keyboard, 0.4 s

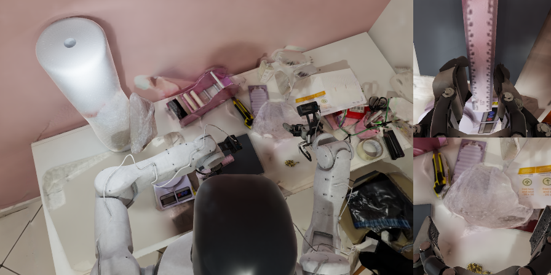R 368 1121 517, -26 57 78, 95 2 30, 120. L 48 1224 359, 15 99 8, 51 -1 -86, 30. Camera 1295, 1 93 37, 100 -1 0

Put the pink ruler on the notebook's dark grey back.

L> d46 f3 w5 e6 x5
